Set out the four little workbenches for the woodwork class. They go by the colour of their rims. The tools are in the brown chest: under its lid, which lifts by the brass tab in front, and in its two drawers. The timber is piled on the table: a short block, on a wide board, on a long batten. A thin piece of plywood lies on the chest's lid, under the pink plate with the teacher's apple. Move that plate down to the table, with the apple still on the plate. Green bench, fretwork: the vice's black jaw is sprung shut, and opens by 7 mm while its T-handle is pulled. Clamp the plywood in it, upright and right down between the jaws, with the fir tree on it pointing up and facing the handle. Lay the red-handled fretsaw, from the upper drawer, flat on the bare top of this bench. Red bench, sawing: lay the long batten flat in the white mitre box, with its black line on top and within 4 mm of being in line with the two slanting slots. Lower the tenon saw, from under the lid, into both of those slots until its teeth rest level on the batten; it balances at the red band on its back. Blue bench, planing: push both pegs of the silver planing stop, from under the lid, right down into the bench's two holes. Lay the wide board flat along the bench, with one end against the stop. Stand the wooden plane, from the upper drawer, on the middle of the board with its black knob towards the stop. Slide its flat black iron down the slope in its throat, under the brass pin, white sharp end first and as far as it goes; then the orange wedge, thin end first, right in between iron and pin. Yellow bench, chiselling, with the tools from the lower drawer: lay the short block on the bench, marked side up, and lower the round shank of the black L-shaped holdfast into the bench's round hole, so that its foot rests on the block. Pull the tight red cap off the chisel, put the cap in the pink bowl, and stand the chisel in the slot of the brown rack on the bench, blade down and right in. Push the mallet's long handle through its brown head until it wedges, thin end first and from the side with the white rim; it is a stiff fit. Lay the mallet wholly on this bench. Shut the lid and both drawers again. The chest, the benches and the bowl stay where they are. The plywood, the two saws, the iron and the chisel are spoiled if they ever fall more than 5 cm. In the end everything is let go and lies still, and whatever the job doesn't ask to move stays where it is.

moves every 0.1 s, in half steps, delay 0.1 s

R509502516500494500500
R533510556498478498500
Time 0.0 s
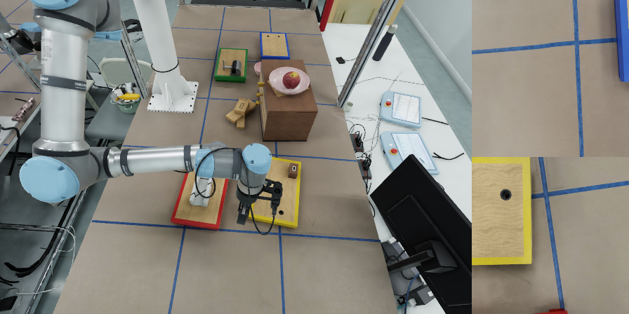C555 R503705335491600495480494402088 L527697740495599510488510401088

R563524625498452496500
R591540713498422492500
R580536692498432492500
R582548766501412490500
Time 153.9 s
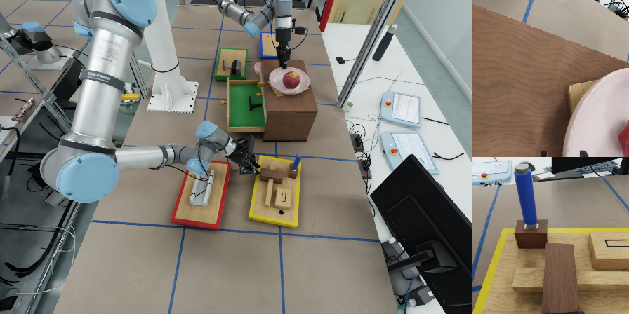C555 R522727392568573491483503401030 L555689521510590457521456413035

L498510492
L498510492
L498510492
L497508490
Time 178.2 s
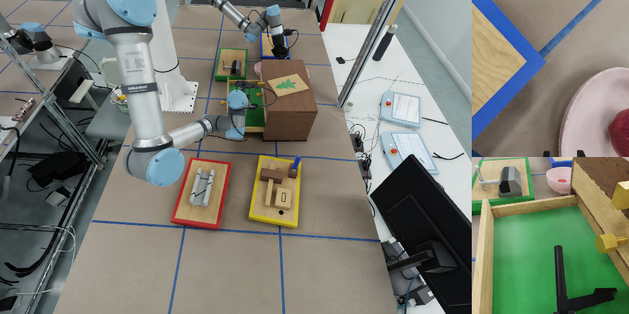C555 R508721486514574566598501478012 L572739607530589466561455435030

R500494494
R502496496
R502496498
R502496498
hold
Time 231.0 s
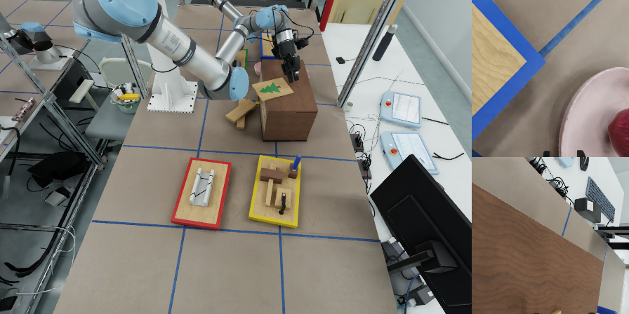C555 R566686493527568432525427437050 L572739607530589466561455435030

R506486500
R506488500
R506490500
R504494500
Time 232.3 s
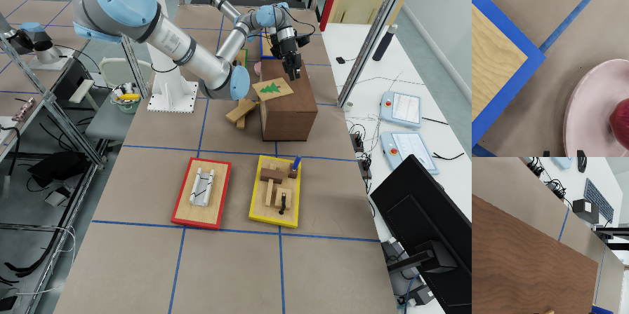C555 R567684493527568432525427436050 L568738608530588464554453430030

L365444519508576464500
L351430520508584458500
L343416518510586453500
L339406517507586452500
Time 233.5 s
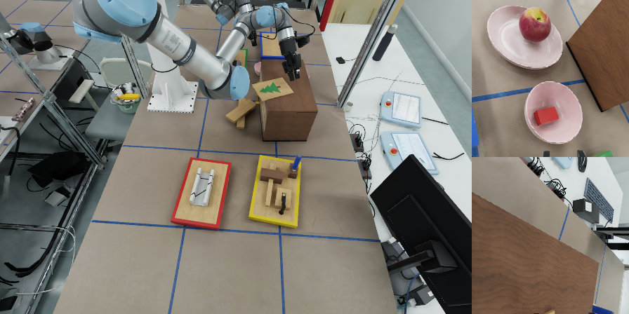C555 R567684493527568432525427436050 L524712613531578445462457418030

L492494498
L494496498
hold
L492504494500504498500
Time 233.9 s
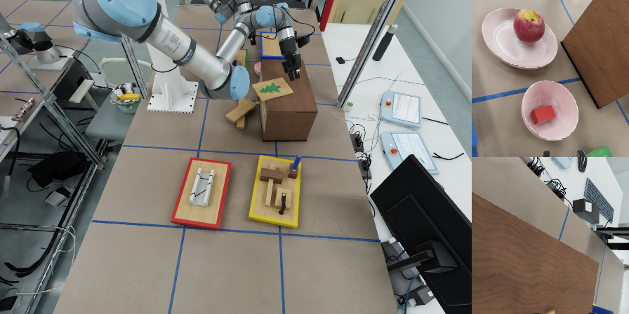C555 R567684493527568432525427436050 L523711613531577444459458419030

L471514484502512492500
L442528465505526484500
L407540447509540474500
L372548431512554463500
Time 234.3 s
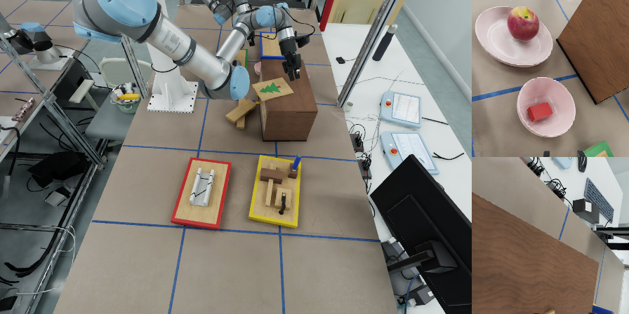C555 R567684493527568432525427436050 L519712611530577444454460421030

L344550420514564455500
L323546417513570449500
L314538420513572447500
L314526428511570449500
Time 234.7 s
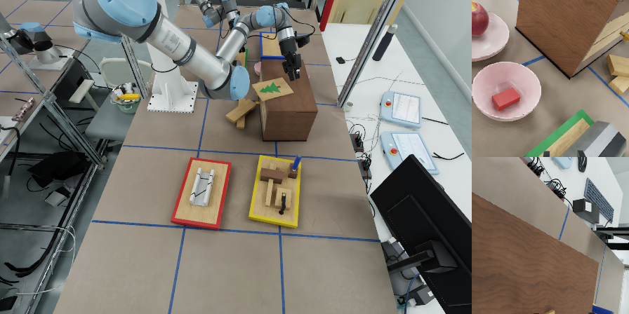C555 R567684493527568432525427436050 L502718602529575440429475434030

L327516439510564453500
L353506452508554460500
L388502466504540470500
L427500480503526480500
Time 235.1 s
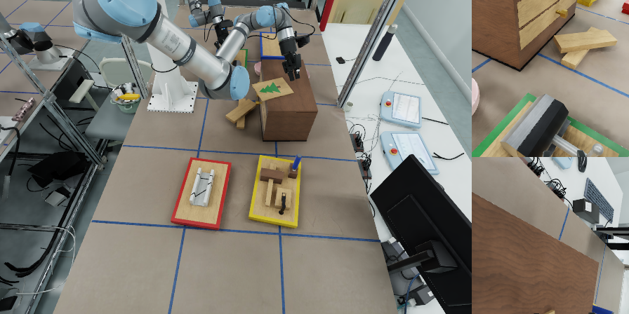C555 R567684493527568432525427436050 L481721594527572436411493455030

L457500488501514488500
L480500495500508494500
L492500498
L496500498
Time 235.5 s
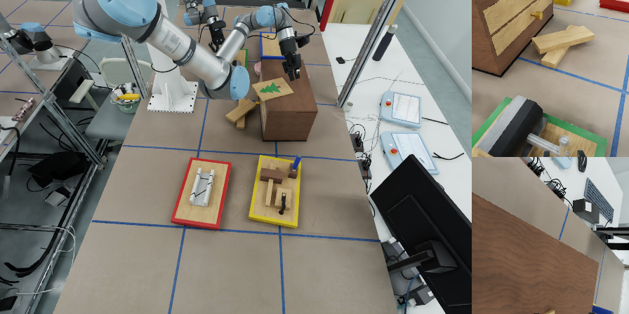C555 R567684493527568432525427436050 L474721592526571435407500463030

hold
hold
hold
hold
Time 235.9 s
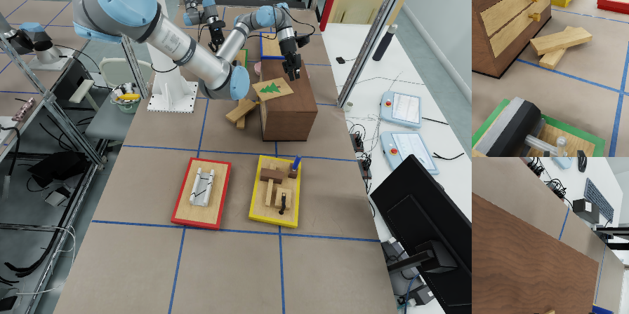C555 R567684493527568432525427436050 L474721592526571434407500464030

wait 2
L504506494
L505510488
L505510488
L507514486
L507514484
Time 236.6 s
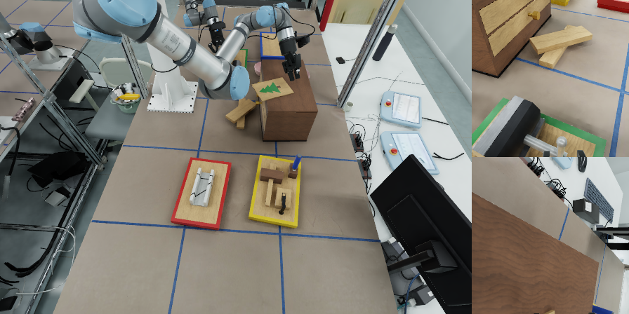C555 R567684493527568432525427436050 L474722591526571434407500464030

L509516483
L509516483
L507512486
L507512488
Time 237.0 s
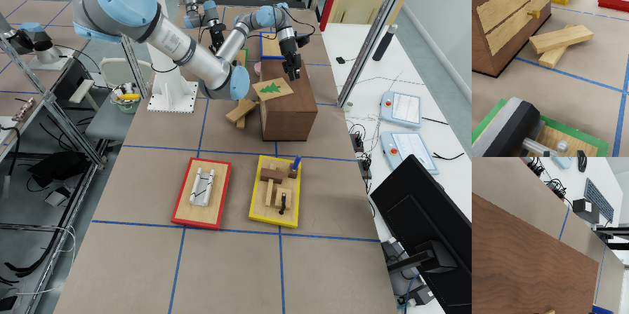C555 R567684493527568432525427436050 L475724589526571434407500464030

L505510488
L505510490
L505510490
L505508490
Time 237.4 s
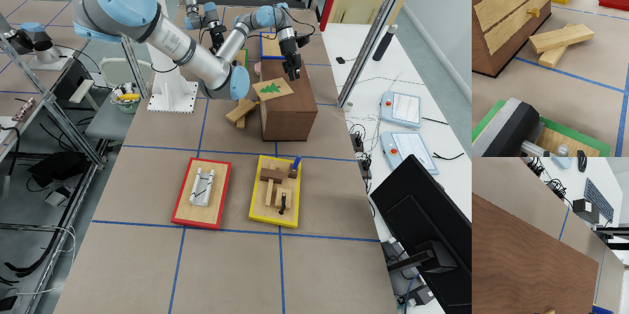C555 R567684493527568432525427436050 L475725588526571434407500464030

L505508490
L506508492
L506506492
L504504494
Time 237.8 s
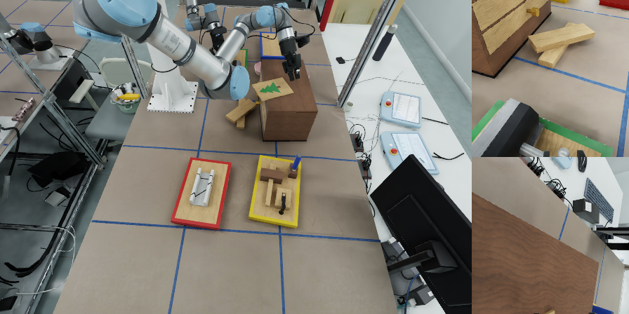C555 R567684493527568432525427436050 L476726587526571434407500464030

L504504494
L504504494
L504504494
L504504494
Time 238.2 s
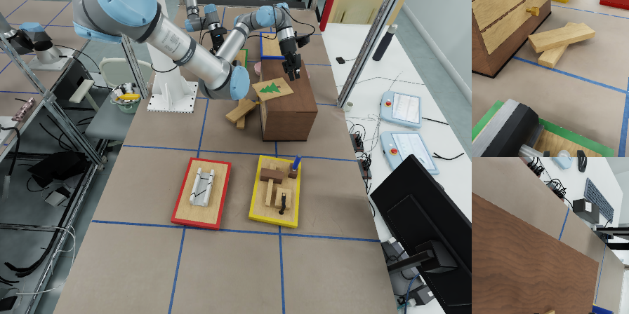C555 R567684493527568432525427436050 L476727586526571434407500464030

L504504494
L504504494
L506504494
L506504494
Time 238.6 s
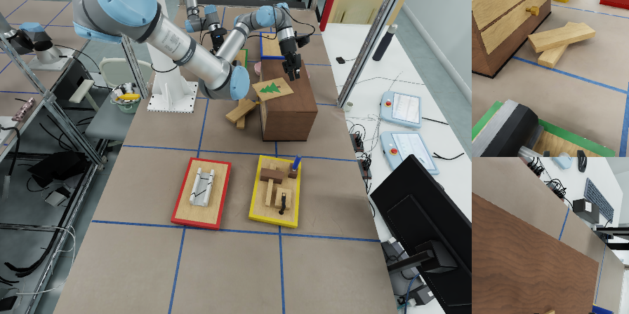C555 R567684493527568432525427436050 L476728585526571434407500464030

L506506494
L504504496
L504504496
L502502498
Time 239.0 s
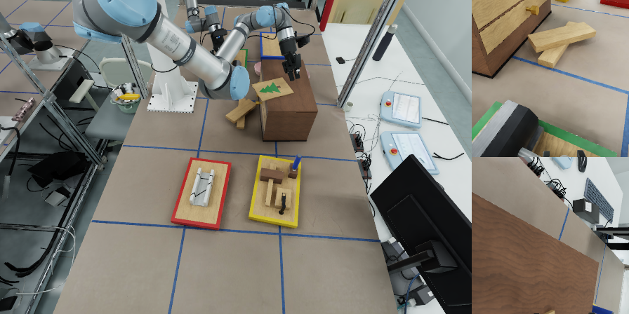C555 R567684493527568432525427436050 L476729585526571434407500464030

hold
hold
L502498500500500500470
L502498500500500500470
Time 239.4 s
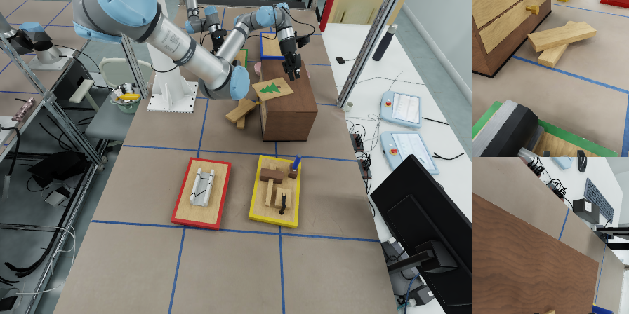C555 R567684493527568432525427436050 L476729585526571434407500463030

L502498500500500500470
hold
L500498500500500500484
L500498500500500500488
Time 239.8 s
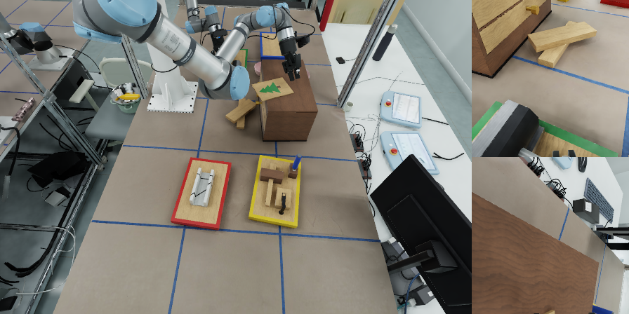C555 R567684493527568432525427436050 L477729585526571434407500464012

L500498500500500500488
L500498500500500500488
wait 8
R500500500500500500490
R500500500500500500490
R500500500500500500490
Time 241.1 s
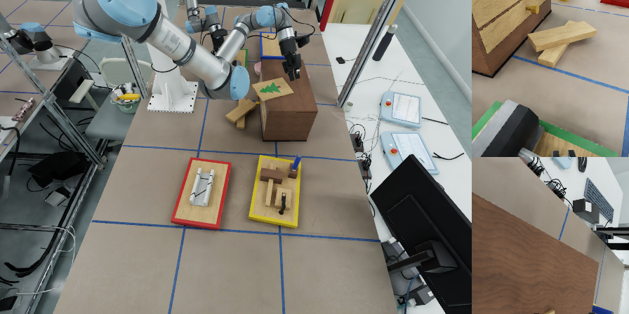C555 R567684493527568432525427436050 L477729585526571434407500464012

hold
hold
hold
hold
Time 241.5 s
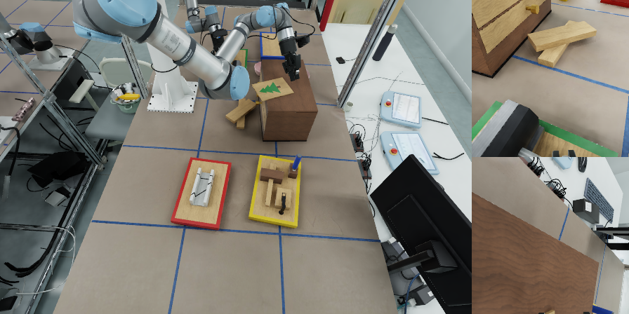C555 R567684493527568432525427436040 L477729585526571434407500464012

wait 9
R502502500500498500500
R508510502504490502500
R514518501508476504500
R520526499512460503500
R524530499514444503500
R524526499516430501500
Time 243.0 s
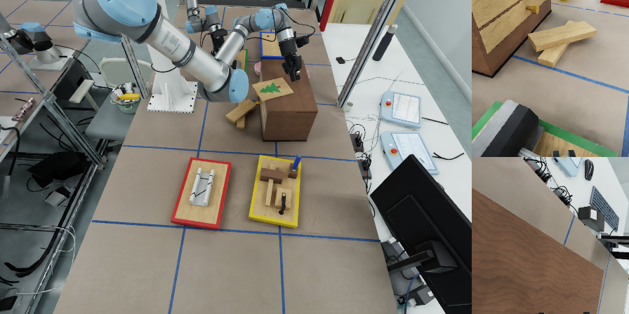C555 R568686493532571437531429437040 L477729585526571434407500464012

R518514499516416497500
R506494500516404493500
R488468501513396487500
R470436498509392480500
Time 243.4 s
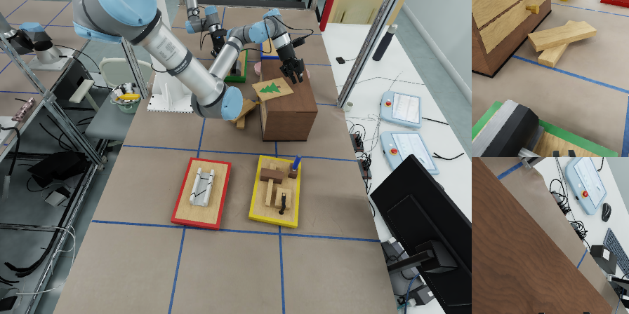C555 R571688493550574456551433445040 L477729585526571434407500464012

R448404495505390472500
R427372488502392464500
R409346483498398458500
R393326476495406452500
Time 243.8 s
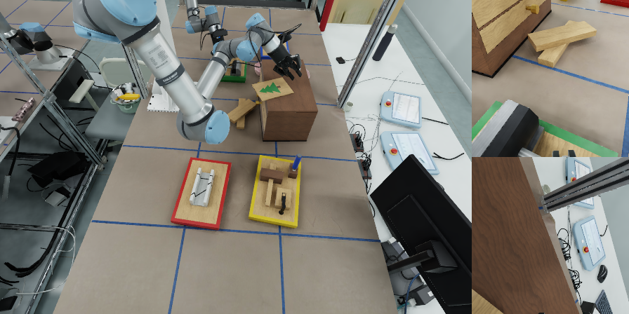C555 R567678492571569487563429469040 L477729585526571434407500464012

R384316472493416450500
R382316468493428450500
R388328468494440454500
R402352471494452460500
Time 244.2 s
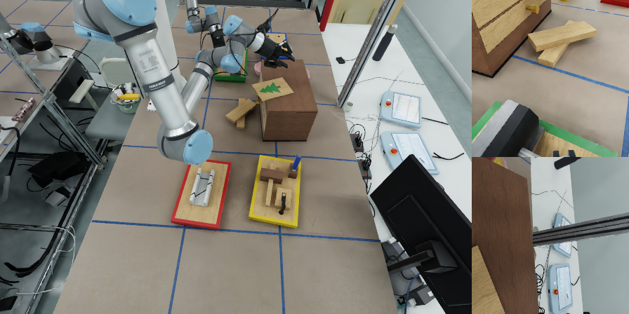C555 R555657489583554514555417493040 L477729585526571434407500464012

R425390478496466470500
R451428485497478480500
R470460492499488488500
R484480497500494494500
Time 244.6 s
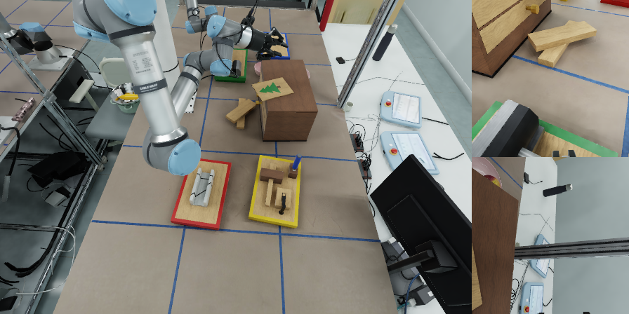C555 R545642486587542527543410503040 L477729585526571434407500464012

R492492498
R494498500
hold
hold
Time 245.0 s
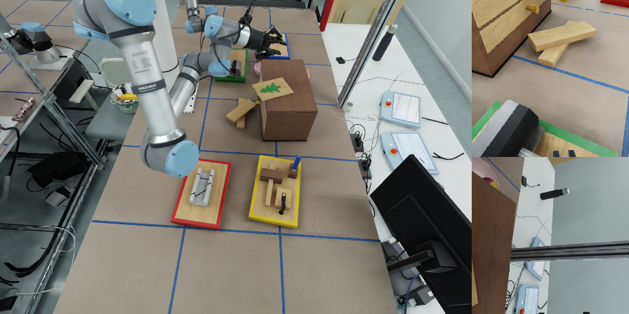C555 R544640486587540529541409503040 L477729585526571434407500464012

R496514504
R490548509498498498500
R477596513496494496500
R457652514494492492500
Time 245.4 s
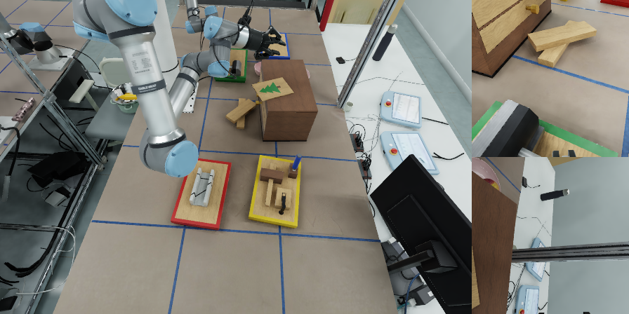C555 R543642486587540529541409504040 L477729585526571434407500464012

R430698510493490490500
R404730497491488488500
R417684492493492490500
R403684475493492490500
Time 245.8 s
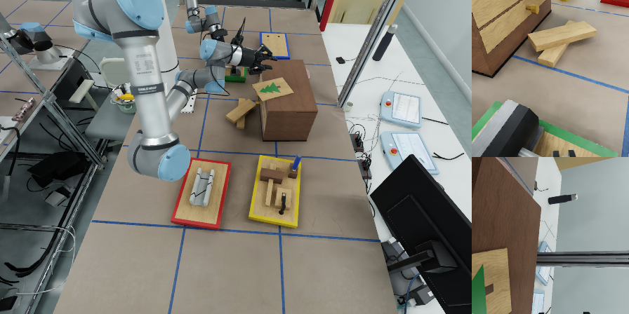C555 R536662488587538532537407508040 L477729585526571434407500464012

R396672461496492492500
R395658453496494492500
R411630455496494494500
R438588465
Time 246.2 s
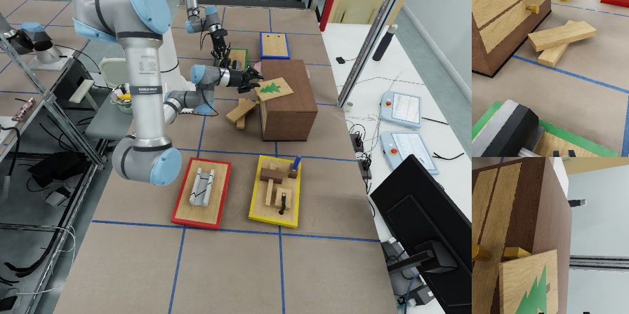C555 R524683485587535534533406511040 L477729585526571434407500464012

R463554478
R481528487
R492516492
R496508496
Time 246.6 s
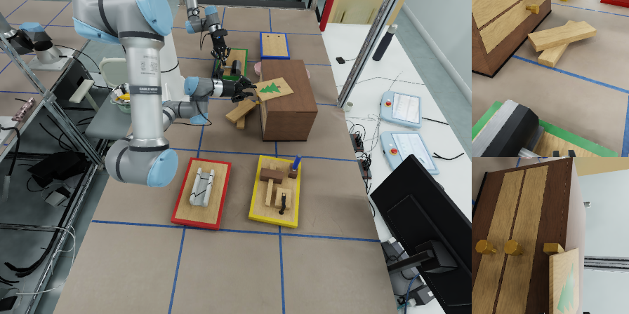C555 R518691481587534535532406512040 L477729585526571434407500464012

R498506498
R500504498
hold
hold
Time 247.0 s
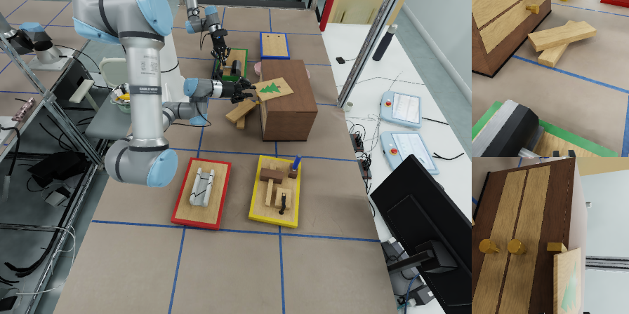C555 R518692481587534535532406512040 L477729585526571434407500464012

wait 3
R510502505
R516506507
R519506509
R522508509
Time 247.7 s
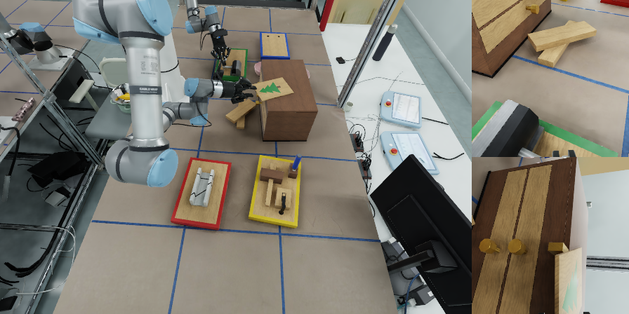C555 R518692481587534535532406513040 L477729585526571434407500464012

R522508509
R524508509
R522508509
R518506507
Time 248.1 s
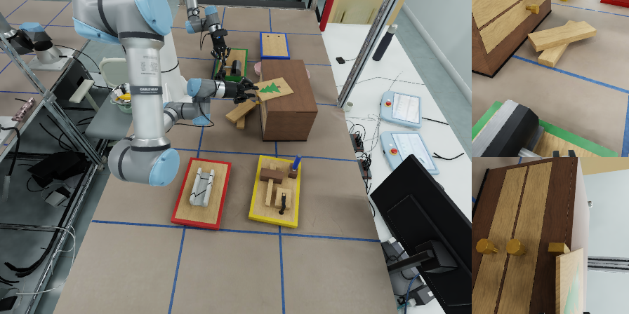C555 R521694482587534534532406513040 L477729585526571434407500464012

R518506507
R516504507
R516504507
R514504507
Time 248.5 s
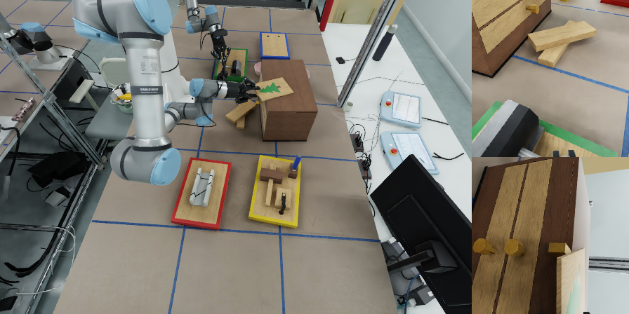C555 R523695483587534534532406513040 L477729585526571434407500464012

R514504505
R512504505
R512502505
R512502503
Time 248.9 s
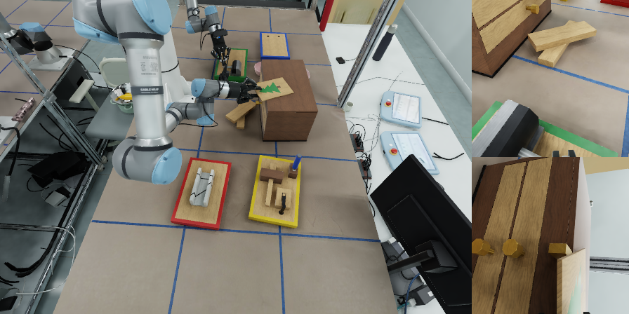C555 R525695484587534534532406513040 L477729585526571434407500464012

R508500504
R508500504
R508500504
R508500504
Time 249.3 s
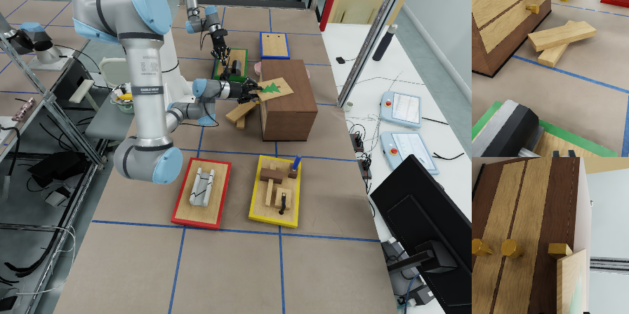C555 R526696484587534534532406513040 L477729585526571434407500464012

R508502504
R508502504
R508502504
R508502504
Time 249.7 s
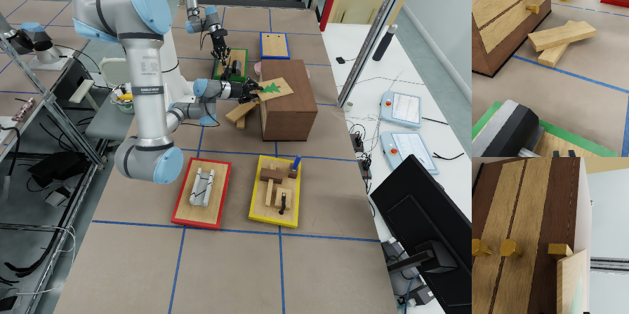C555 R527696485587534534532406513040 L477729585526571434407500464012

R508500504
R508500502
R508500502
R506500502
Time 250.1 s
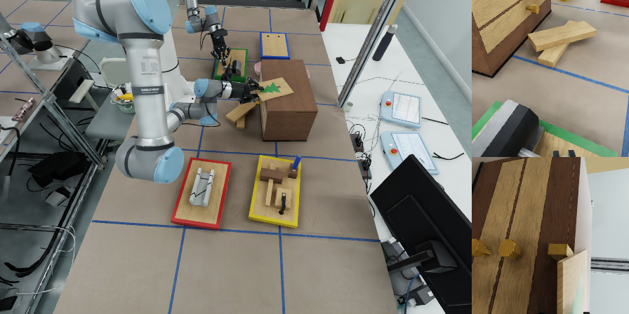C555 R527696485587534534532406513040 L477729585526571434407500464012

R504500502
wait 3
R502492502
R502484502
R502476502
R502468502
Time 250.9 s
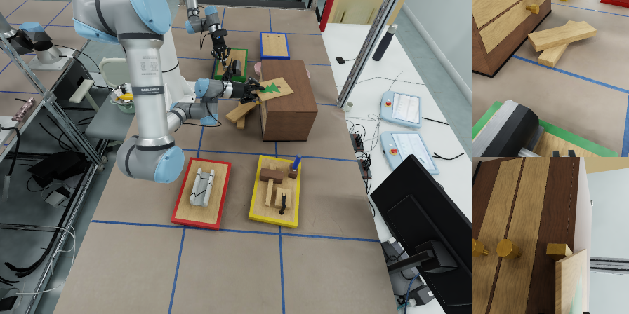C555 R528696485587534535532406513040 L477729585526571434407500464012

R504464502500502500492
R504462502500502500492
R506462502500502500485
R506460502500502500485
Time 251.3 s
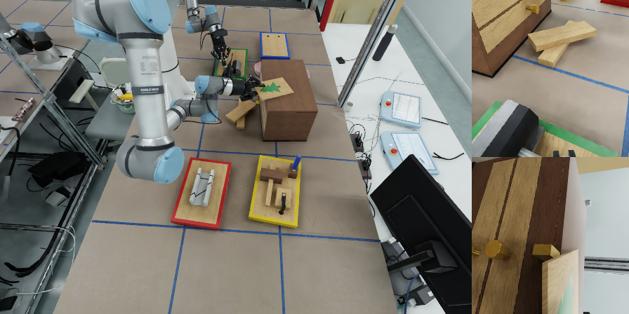C555 R529692486588534534532406512037 L477729585526571434407500464012

R506460502500500500485
R508460504500500500486
R508462504500500500486
R508464504500500500487
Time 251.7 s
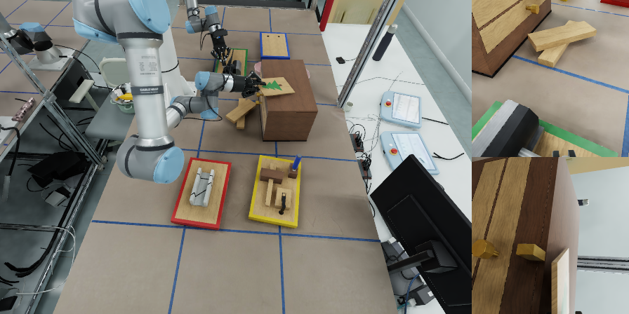C555 R530687486588534534532406512022 L477729585526571434407500464012

R506474504500500500481
R504482502500500500482
R502490502500500500487
R500494500500500500488
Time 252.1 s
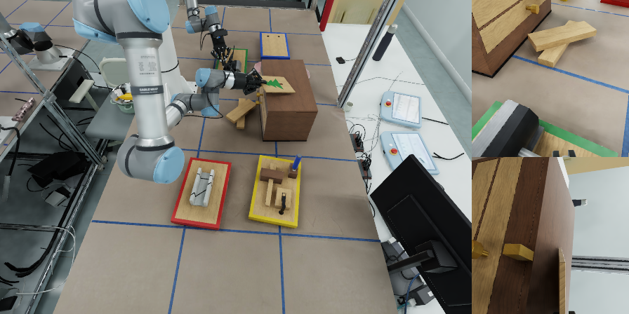C555 R531684486588534534532406512009 L477729585526571434407500464012

R500496500500500500495
R500496500500500500495
R500498500500500500495
hold
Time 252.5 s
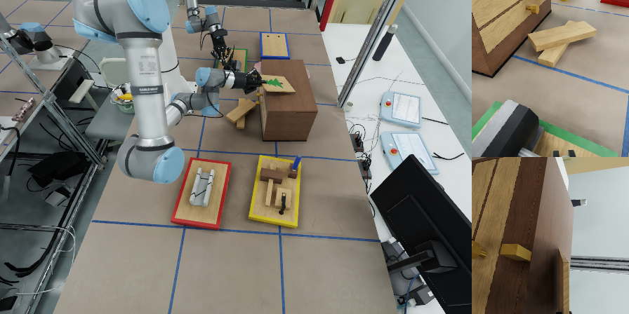C555 R531683486588534534532406512006 L477729585526571434407500464012

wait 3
R496492500
R494484500
R490472501
R488464501
R488468501
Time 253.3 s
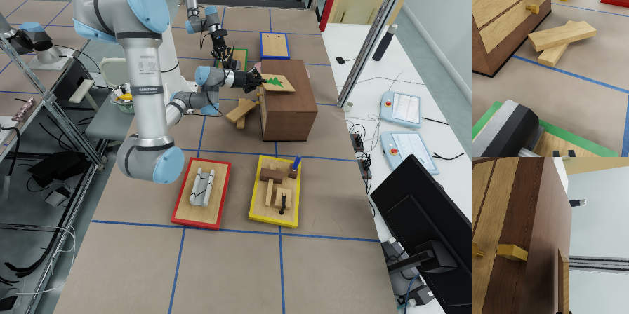C555 R530681486588534534532406512006 L477729585526571434407500464012

R488468501
R488470501
R490478501
R492484502
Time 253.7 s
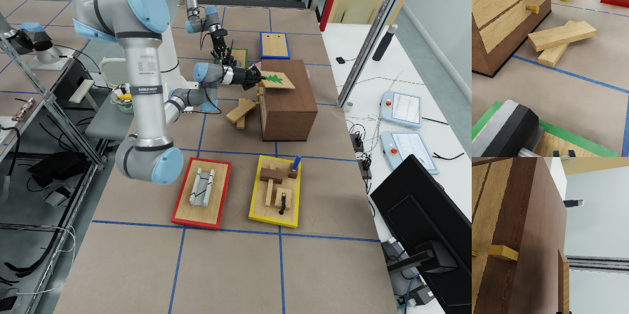C555 R529677486588534534532406512006 L477729585526571434407500464012

R494492502
R496496502
hold
hold
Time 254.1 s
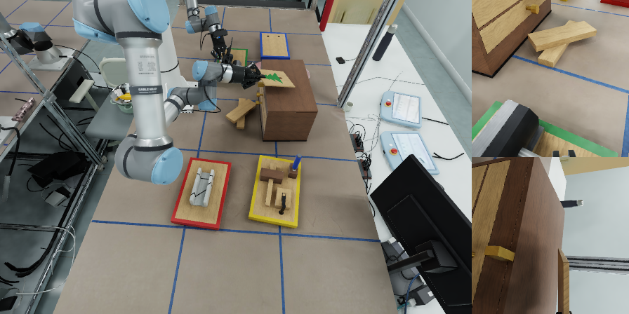C555 R528676486588534534532406512006 L477729585526571434407500464012

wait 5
R502500508498498498495
R506496530490494497495
R509492566480486491495
R516484605465478486495
R520474645453470482495
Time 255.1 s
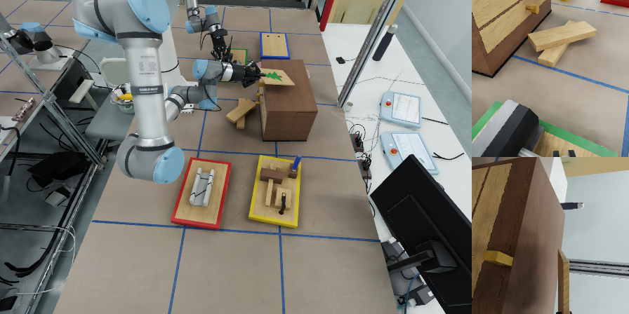C555 R529675490587534535530406516006 L477729585526571434407500464012

R521462675445464477495
R522448697439460473495
R519436705436458471495
R517428703438460469495
